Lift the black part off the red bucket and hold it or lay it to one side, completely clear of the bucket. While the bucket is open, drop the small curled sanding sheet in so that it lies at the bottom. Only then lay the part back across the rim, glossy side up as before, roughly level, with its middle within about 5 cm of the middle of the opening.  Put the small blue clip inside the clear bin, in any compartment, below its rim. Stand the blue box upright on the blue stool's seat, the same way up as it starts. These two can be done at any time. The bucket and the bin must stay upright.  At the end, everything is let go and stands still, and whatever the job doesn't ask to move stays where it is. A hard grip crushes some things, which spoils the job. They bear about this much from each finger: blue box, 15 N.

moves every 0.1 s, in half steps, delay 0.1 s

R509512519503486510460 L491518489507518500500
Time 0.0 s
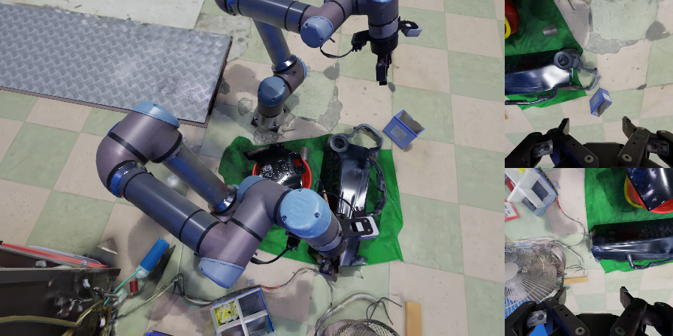C569 R562676261548586482534501594088 L620683405543589483536500593088

R516524536505472521460 L482536477513536499500
R528540561509452536460 L468562462522560501500
R537552583514436546490 L459580451527578500500
R542560596515424555460 L452594444533592499500
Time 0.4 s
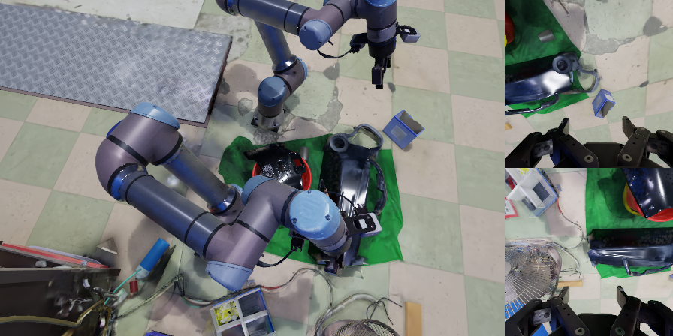C569 R564679264543590488525501597071 L618687403541590482547496588088

R544566604517418559460 L448600439536600498500
R542568610518416562470 L445598439536604498500
R540568614519414563471 L442592440536606498500
R531568620522414562477 L439578444536608498500
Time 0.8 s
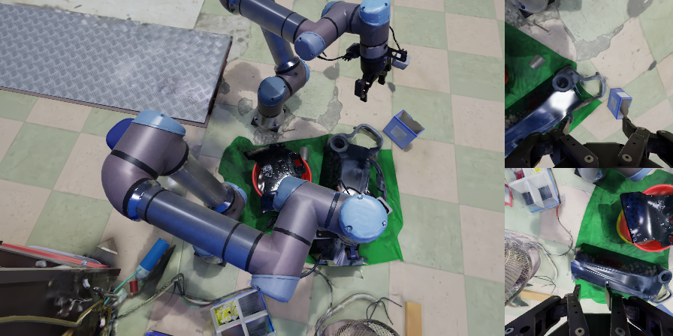C569 R569687276521598505492496600036 L612698396534592480577485561088

R524568622522414562489 L435564449533608499500
R516566626525414562500 L434546455533610499500
R508566631528414561500 L430532460530610499500
R502564632528414561500 L429522465528610498500
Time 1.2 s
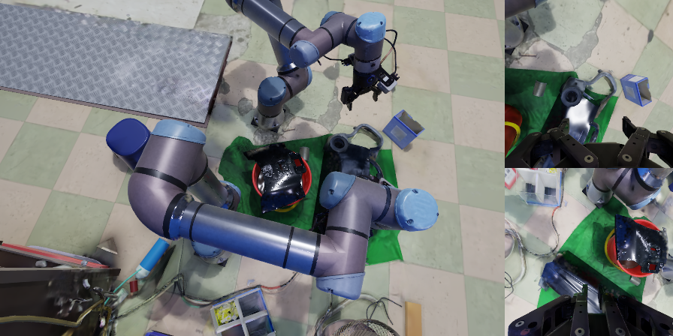C569 R572695291491598517461481590019 L605706390525595480596478519088

R499564634529414562500 L428518466528610498500
R493564635529416562500 L428522471526610498500
R487562636531416564500 L428528474526610498500
R480562640533420565500 L428542481523610499500
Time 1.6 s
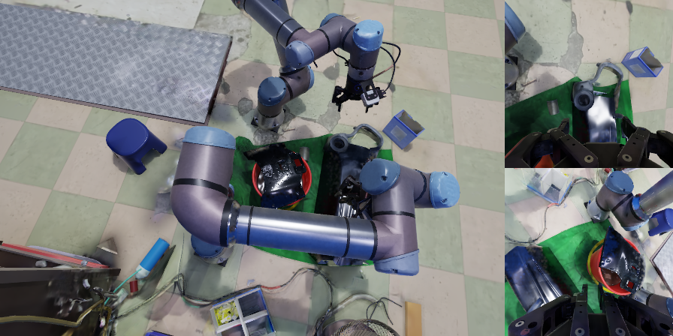C569 R572703306459589519440458568019 L596709386517597482593478472088

R472560640534420566500 L428558488523612499500
R469558637534426566500 L426574497522612501500
R467556633533428565500 L426586501519612501500
R468548617530438558500 L428594505519612501500
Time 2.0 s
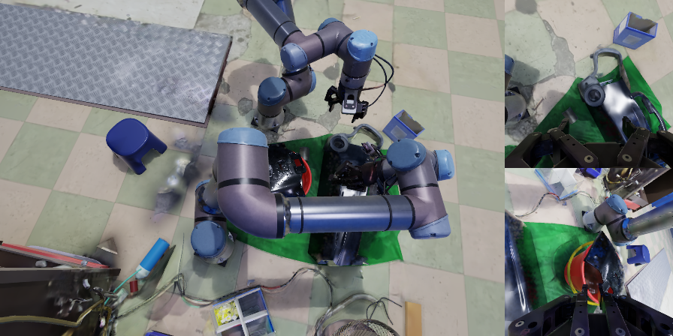C569 R569710323432572512436434539019 L587715384510598486570483431088

R471542604525446552500 L427600507518612503500
R480530574518462537500 L428612508518612503500
R487520547512476525500 L428622508518612503500
R493512527507486515500 L437648507516598502500
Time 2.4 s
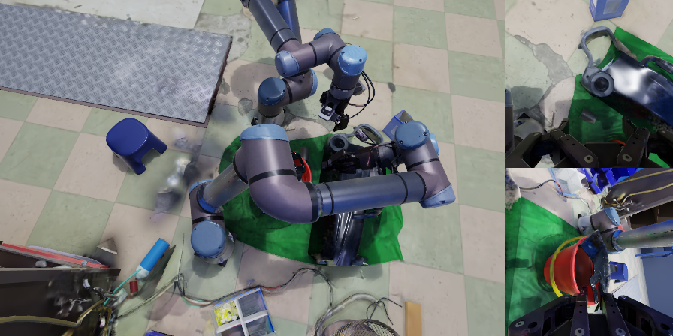C569 R566715336416555501446418518019 L579727384503600491531490406088

R496506512503492507500 L446670504513582502500
R498504506 L462668502509558501500
L476660500504538501500
L484618501503522500500
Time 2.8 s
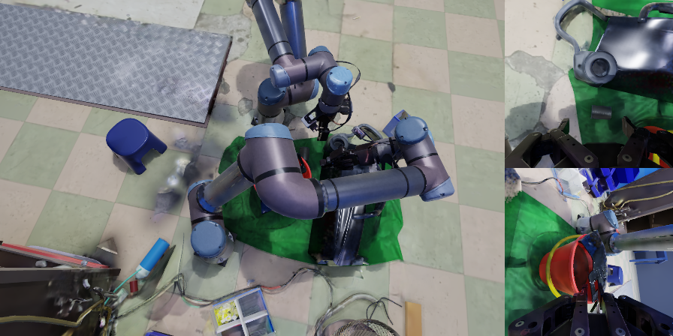C569 R565716338414551498449415514019 L572746385500600496496496400088

L492578501502510501500
L494544501
L497522500
L498510499
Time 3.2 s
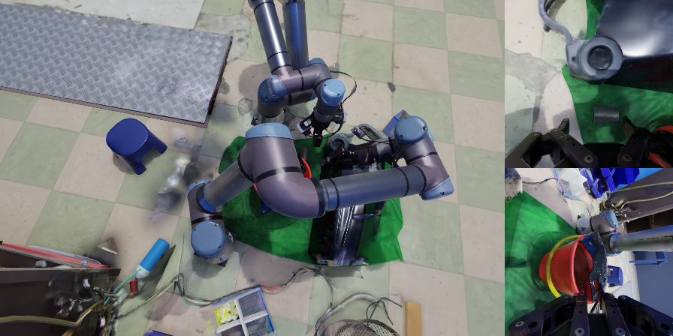C569 R565716338414551498449415513019 L571757385500600497490496401088

L500506500
hold
hold
hold
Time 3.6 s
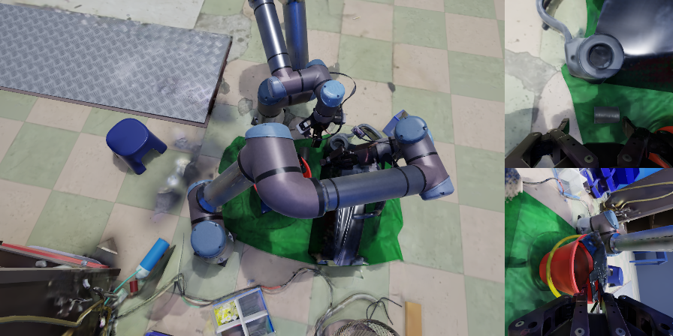C569 R565716338414551498449415513019 L571758385499600497490497401088

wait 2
R486510500501500520500 L489524487
R474522499499500539500 L480548473
R457538499501500562500 L470580459500502500500
R446548496499500578500 L463604452
R428546498499502568500 L467610457
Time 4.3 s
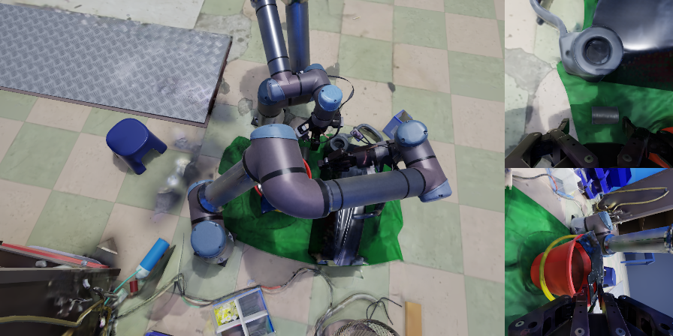C569 R562718338408539498461409514019 L569763382499600497490497401088

R413540498499502553500 L473608466
R419528497500500534500 L482588477
R430520499501500520500 L488570486
R451512500500500510500 L493546493
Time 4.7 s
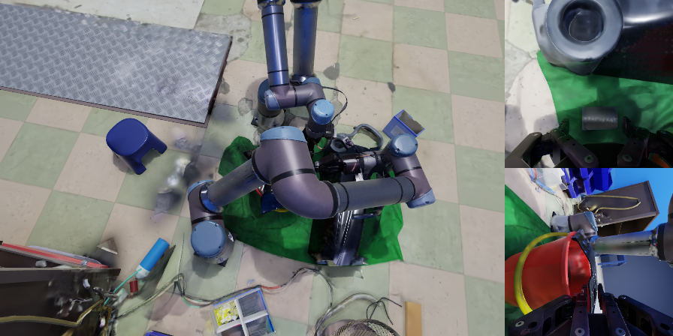C569 R553723337401516498484402514019 L566776378499600497489497401088

R470506501 L496528495
R483504500 L497516498
R492502501 L498508499
R494500501
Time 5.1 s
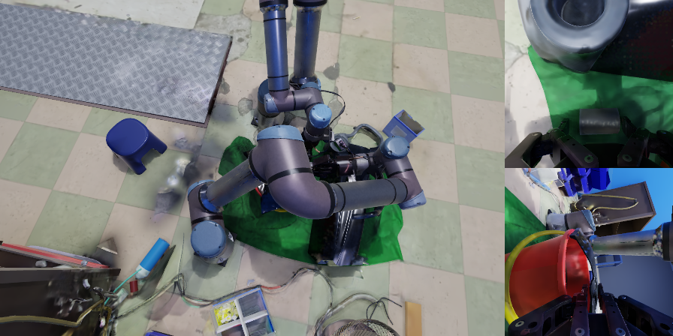C569 R549724337401513498486402514019 L565780377499600497489497401088

R499500502
hold
hold
hold
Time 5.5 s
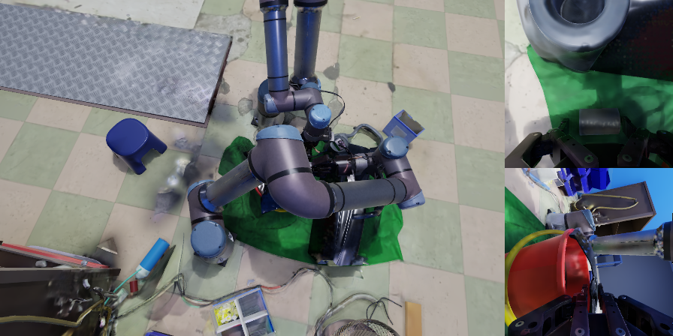C569 R548724337401513498487402514019 L565781377499600497489497401088

R503500500500500500481 L500498500500500500467
R501500498500500500481 L500498500500500500467
R501500498500500500481 L500498500500500500467
hold
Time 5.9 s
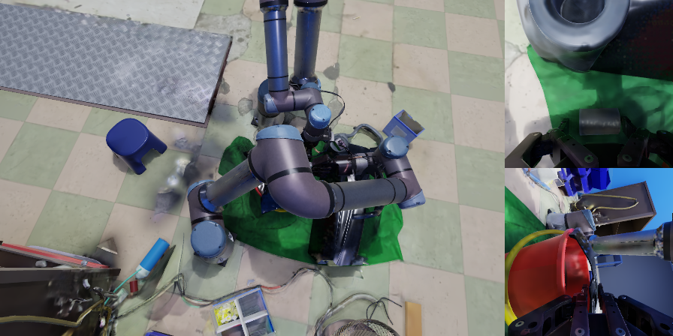C569 R548724337401514498486402514015 L565781377499600497489497401082

R501488498500500503490 L501498498498500499479
R503478500499500504492 L501498498498500499489
R507454500500500510492 L502480504498500499489
R510436500500500514492 L504464512500500500489
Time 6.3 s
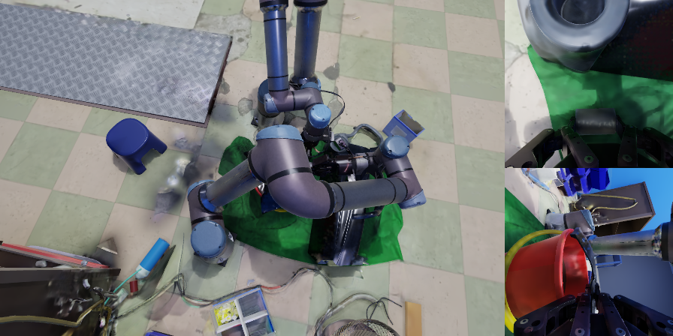C569 R548723337401513498487402514008 L565780377499600497489497401066

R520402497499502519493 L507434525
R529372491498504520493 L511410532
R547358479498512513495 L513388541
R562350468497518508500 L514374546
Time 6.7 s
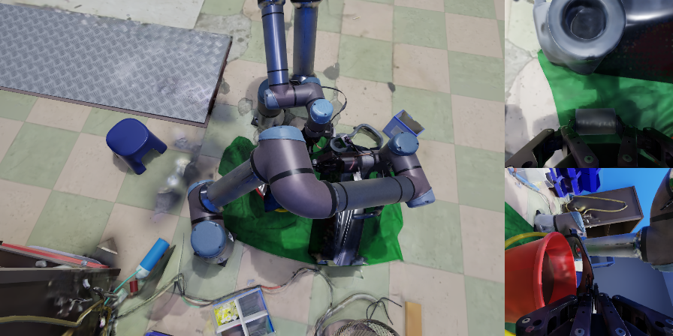C569 R551712337400506499494401515004 L566774379500600497489497401066

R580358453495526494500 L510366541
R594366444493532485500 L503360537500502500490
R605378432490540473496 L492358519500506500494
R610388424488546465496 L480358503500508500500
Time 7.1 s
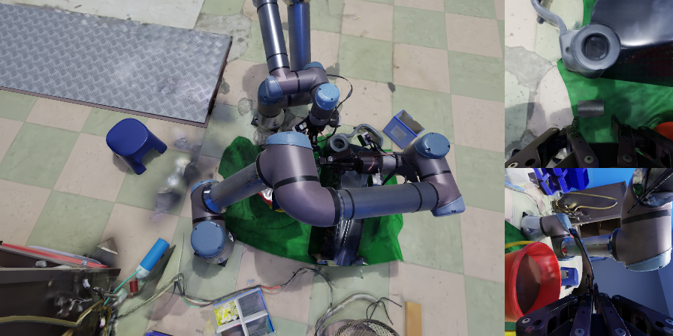C569 R560695332401507508495402517004 L567758384499600497489497401056

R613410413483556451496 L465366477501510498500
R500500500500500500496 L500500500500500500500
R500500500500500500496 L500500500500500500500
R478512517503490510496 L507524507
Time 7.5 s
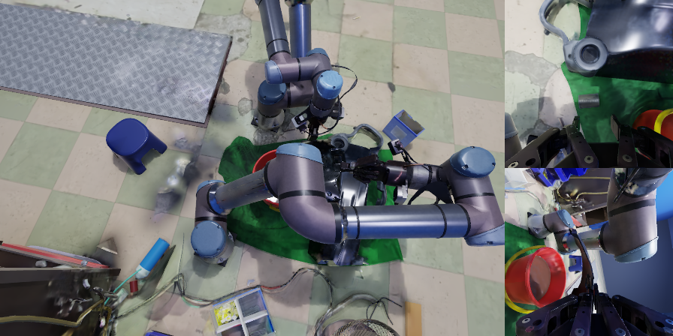C569 R570686325405520523485404523004 L565745383500600497486497401055

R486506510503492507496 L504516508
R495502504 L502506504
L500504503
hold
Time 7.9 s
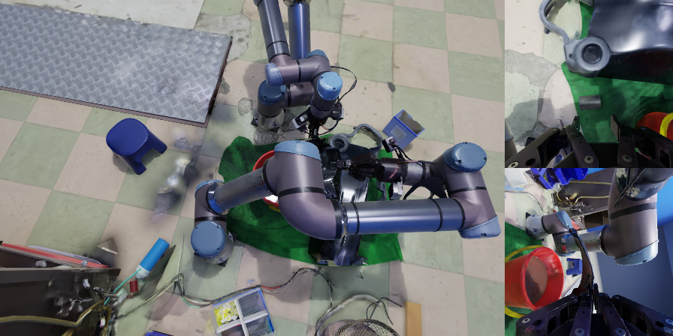C569 R568687326403517520488403521004 L565747384500600496486496401055

hold
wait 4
R517480483495514487496 L504540501503496500533
R534462465491526474496 L508580503504492501533
R551452438486540458496 L512628504506488499533
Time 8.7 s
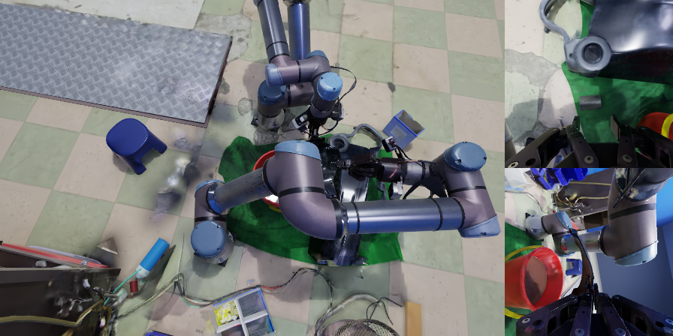C569 R569687326404517520487403521004 L566749384499600497487497401055

R563446415480552445496 L514666505507484500533
R565466394478558438496 L511670505506488499521
R564484379477562435496 L508664506506490499505
R553506380478558441496 L505632506503494500500
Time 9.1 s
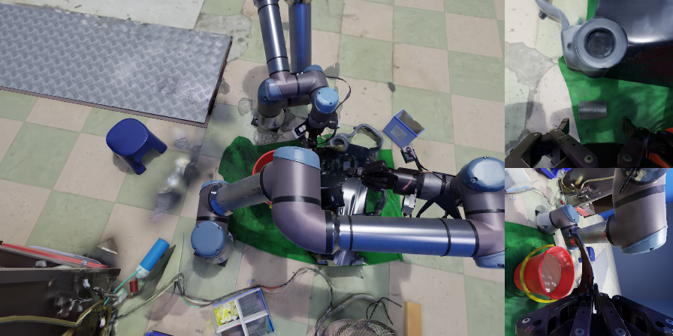C569 R576682317415538536473409532004 L567766384500600499492499400088

R545524385481552447496 L503604507
R528522415485538462496 L501568506
R518518444490524476496 L500540503
R508510469495514487496 L500520503
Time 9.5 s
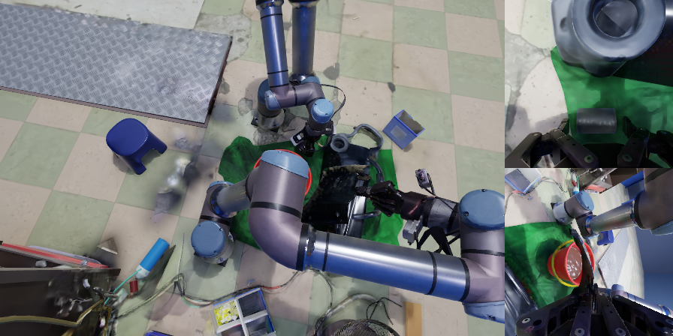C569 R581683304434558548462419546004 L567780384500600500494500400088

R503504485497508493496 L500508500
R500500493
hold
hold
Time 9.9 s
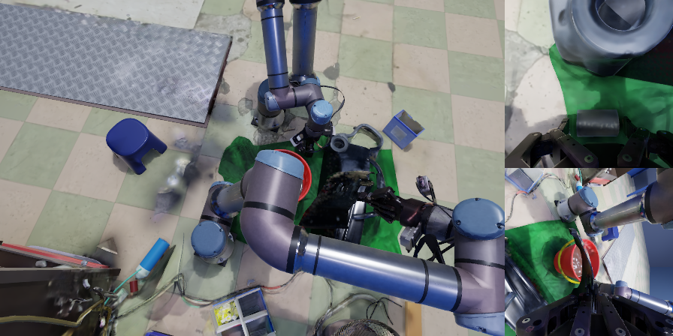C569 R582684301439561550461422549004 L567782385500600500494500400088

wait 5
L500498497
L499494494
L499494494
L499496494
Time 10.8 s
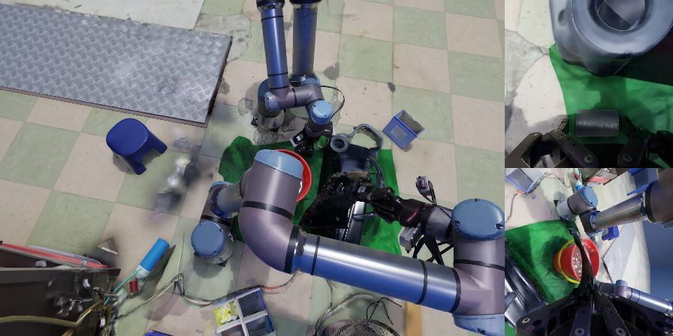C569 R582684301440562550461422549004 L567782384500600500494500400088

L500498497
hold
hold
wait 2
L501498498500500500467
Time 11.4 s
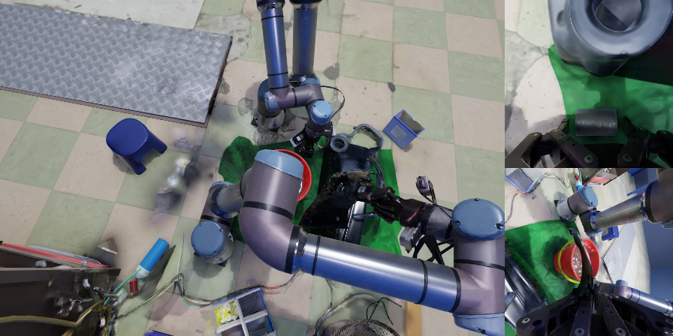C569 R582684301439562550461422549004 L567781384500600500494500400088

L501498498500500500467
L500498500500500500467
hold
L498464499501500498479
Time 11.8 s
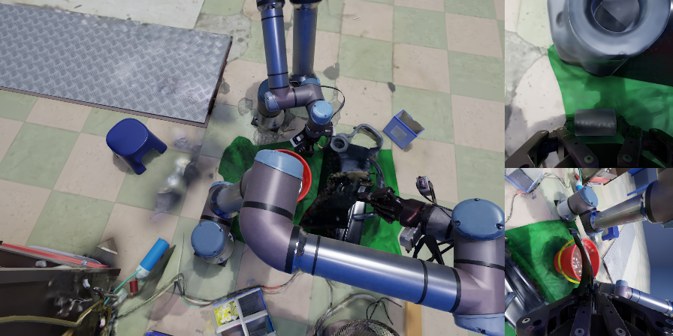C569 R582684301439562550461422549004 L567781384500600500494500400071

L496426495501502498489
L494374491500502500489
L492332487500502500489
L483304476500504500490
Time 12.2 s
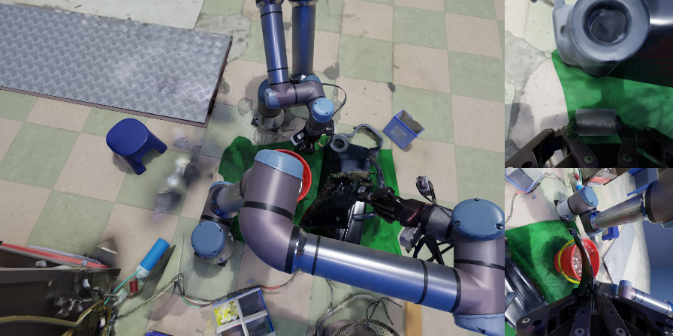C569 R582684301439562550461422549004 L567774383500600501494501400066

L474290467498506499490
L458290448498512499490
L444294434498518499490
L429310410500524500490
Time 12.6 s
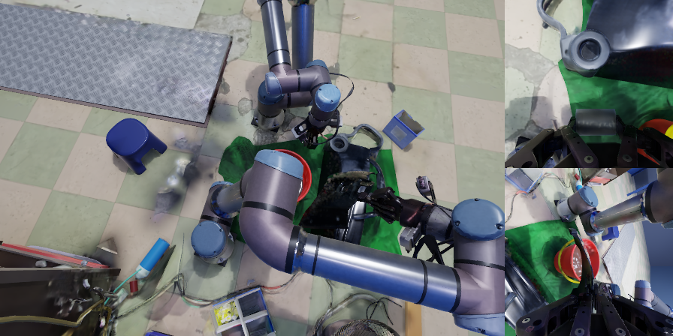C569 R582684301439562550461422549004 L564750378500600500491500400066

L414324393500528500490
L401350369500532500490
L391372352500534500490
L385402338500534500490
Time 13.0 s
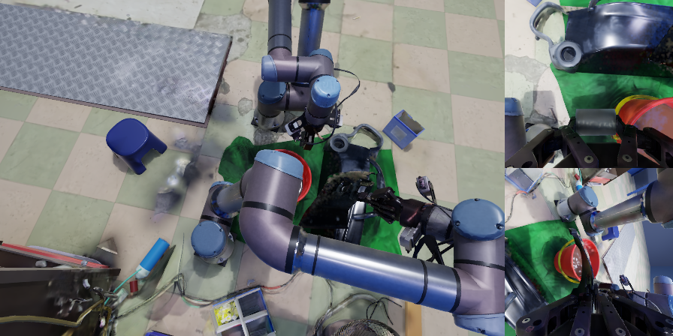C569 R582684301439562550461422549004 L555728366500600500480500402066

L379426324500532500490
L383478326500530500490
L386524332500528500490
L415584374500520500490
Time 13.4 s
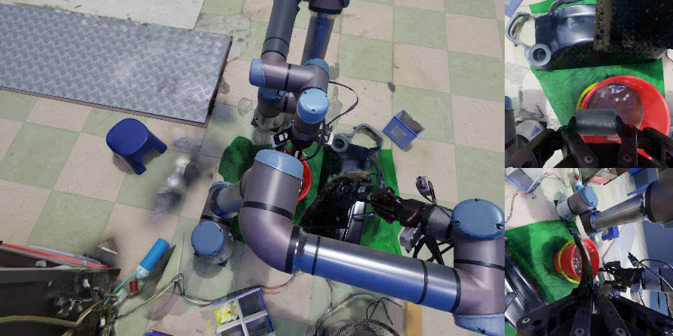C569 R582684301439562550461422549004 L542718346500600500467500406066

L441630414500514500490
L466646451500508500490
L482648477
L491610491
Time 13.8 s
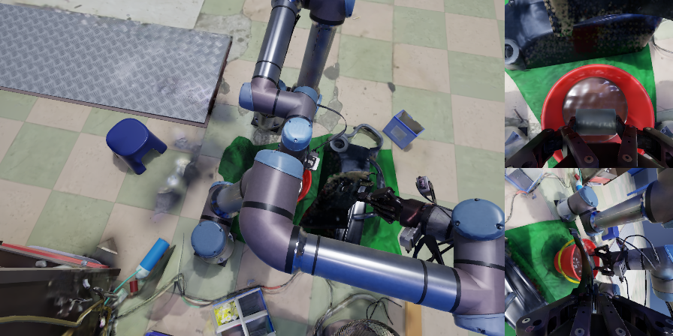C569 R582684301439562550461422549004 L533731333500600500461500408066

L497574498
L497542500
L499522502
L499512502
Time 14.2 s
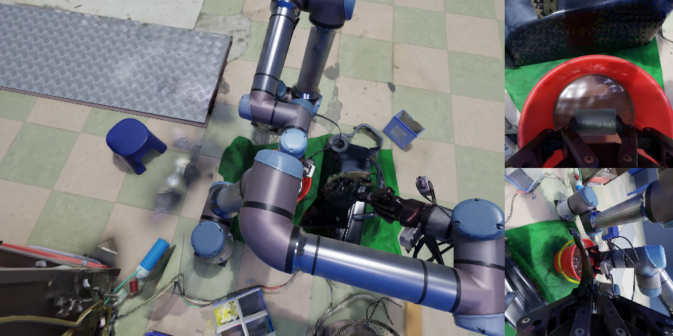C569 R582684301439562550461422549004 L533741333500600500460500408066

L499508502
L500504500
hold
hold
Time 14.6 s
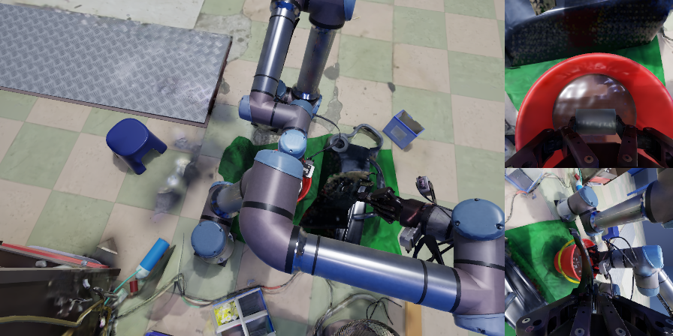C569 R582684301439562550461422549004 L532742333500600500460500408066

hold
hold
L500498500500500500522
L500498500500500500522
L500456500500500500522
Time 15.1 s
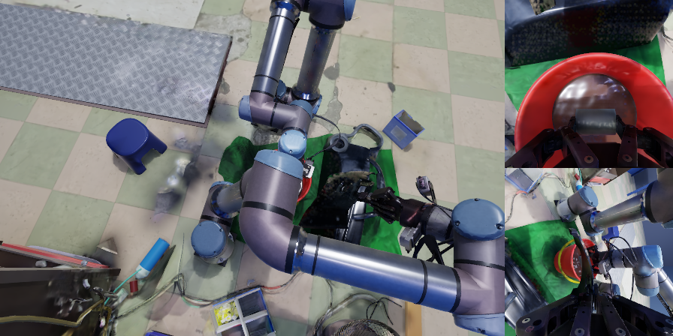C569 R582684301439562550461422549004 L532742333500600500460500408066

L500414500500500500522
L508360506500502500516
L518318513
L564344548500508500500
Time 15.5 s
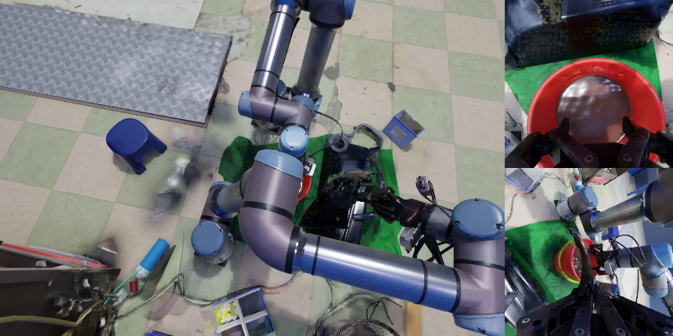C569 R582684301439562550461422549004 L533734333501600500460501408088

L609382582500514500500
L651436609500520500500
L679478624500524500500
L698500625500526500500
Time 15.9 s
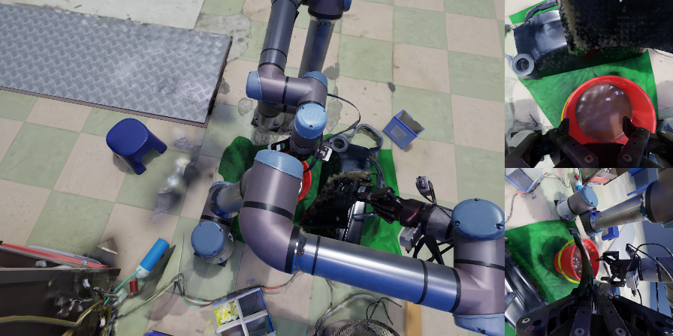C569 R582684301439562550461422549004 L544718340501600500455501411088

L708512625500526500500
R493492517505482511496 L715510618500526500500
R486486534510464524496 L720508611500526500500
R476478554516442536496 L724506609500526500500
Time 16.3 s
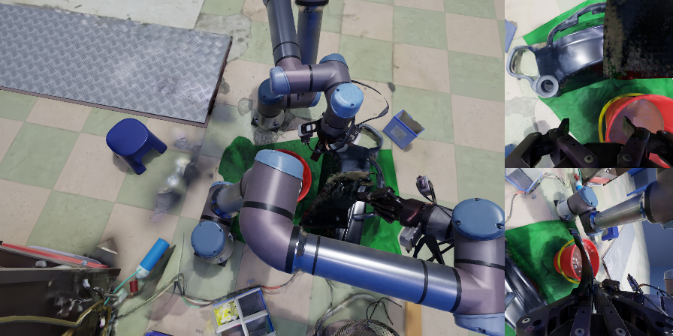C569 R582684301438561550461421548004 L569719355501600500446501416088

R469474569521428547496 L726504606500524500500
R465472578522418552496 L728502607499522502500
R461472583524412556496 L727500609499520502500
R449490589526410557496 L728500610500518500500
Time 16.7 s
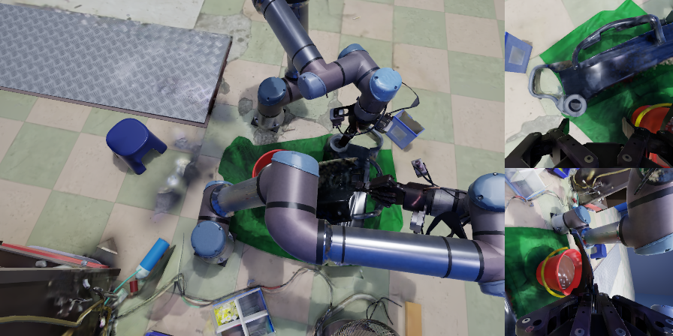C569 R578681309417545534465412531004 L596719367500600501437501422088

R437506595524410559496 L727498612500518500500
R425538596522418555496 L726498613500516500500
R413564595521424549496 L726498613500516500500
R407590591519436543496 L725498615500516500500
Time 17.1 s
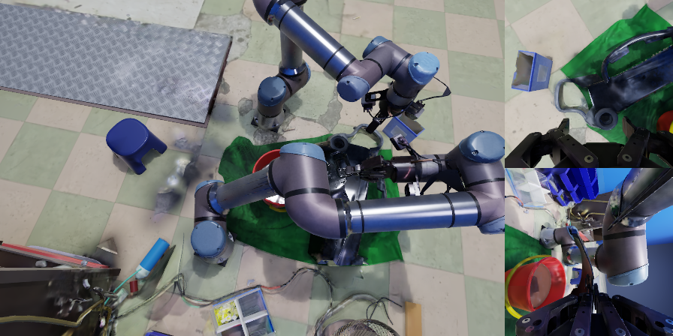C569 R571681320402522503479403511004 L623719380500600501432500427088

R403608586515444538496 L727500616500516500500
R407626576512454531496 L727500616500516500500
R411634567512460525496 L728502614500516500500
R430648551509470519496 L709534606500514500500
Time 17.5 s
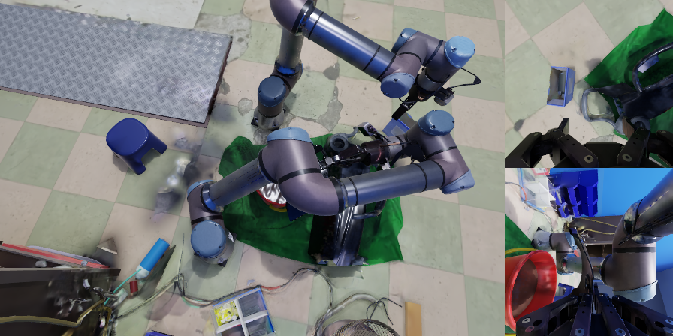C569 R560693331402506480493400501004 L650718393500600501427500432088

R447656536505478513496 L690566598500512500500
R467646523503486510496 L640596572500510500500
R481636513501492506496 L596616551500506500500
R490606507 L555596529
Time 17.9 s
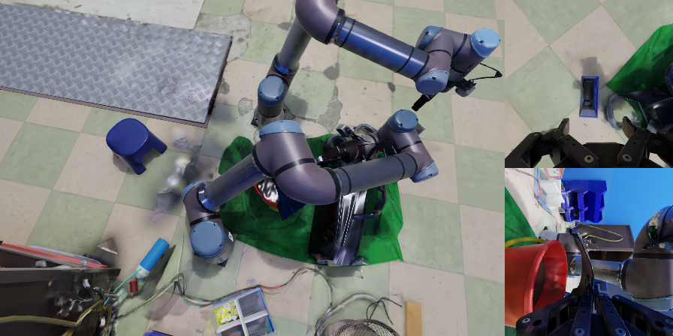C569 R553710336405501470500400498004 L673724404500600501423500436088

R495582504 L530568516
R497560500 L513542509
R498548499 L507522505
R500532500 L500512503
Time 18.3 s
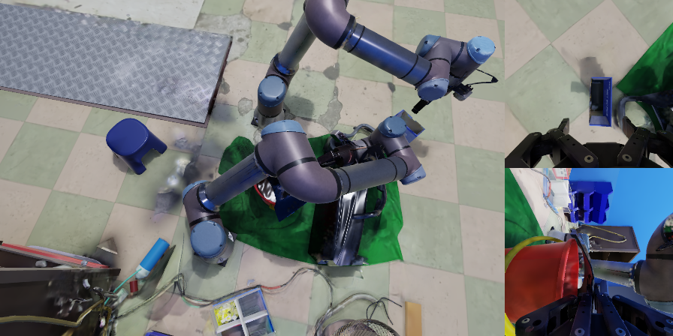C569 R552721337405500469501400498005 L678733407500600501422500437088

R500522500 L499508502
R500514500 L499504502
R500510500
R500506500
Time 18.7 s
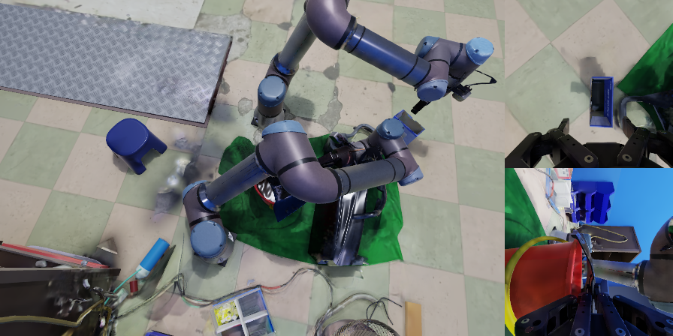C569 R552724337405500469501400498006 L678735407500600501422500437088

R500506500
R500504500
hold
hold
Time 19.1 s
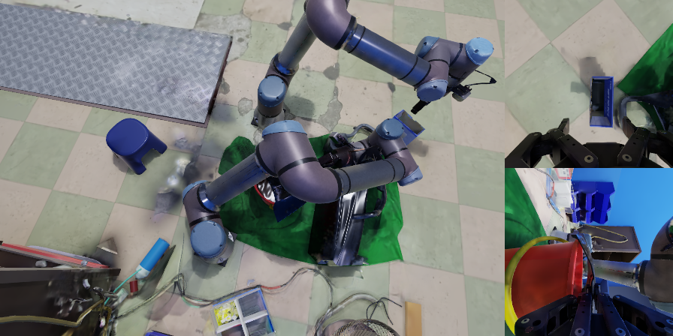C569 R552724337405500469501400498006 L678735407500600501423500437088

hold
hold
hold
R500500500500500500515
R500502500500500500515
